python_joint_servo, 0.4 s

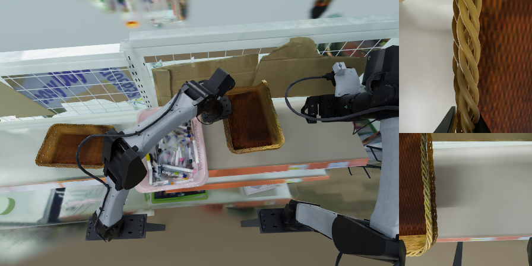R joints -12 76 97 -84 -7 -12, 271 -350 314, 48 1 -88, 3 -100 0, 98. L joints -47 127 122 -56 5 -54, 364 -94 155, 26 -40 -88, 5 -91 42, 13. Camera -16 -4 790, 44 0 -90, -4 -100 -2
right.servo_j([-0.217, 1.322, 1.698, -1.460, -0.117, -0.215])
right.gripper.move(0.098)
left.servo_j([-0.814, 2.225, 2.123, -0.982, 0.082, -0.942])
left.gripper.move(0.013)

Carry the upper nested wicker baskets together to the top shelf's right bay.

left.servo_j([-0.819, 2.279, 1.958, -0.810, 0.074, -0.919])
left.gripper.move(0.000)
